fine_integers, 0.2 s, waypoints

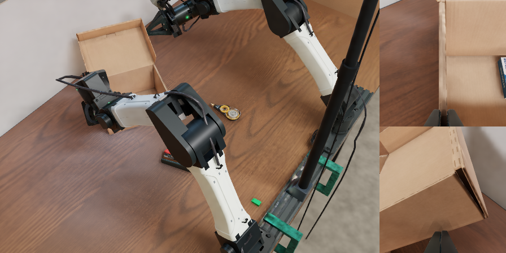R 608 -138 146, 47 83 -30, 85 -52 -11, 0. L 540 142 103, 66 -41 -63, -53 -85 0, 6. Camera -117 601 956, 38 -50 -78, -80 -61 0
60760,-13804,14598,-18812,-9515,-12936,0,54029,14222,10332,25375,-7313,12040,552

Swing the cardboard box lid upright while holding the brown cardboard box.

56946,-8600,21242,-17615,-11226,-13076,0,53982,12980,11800,24941,-7715,12030,0
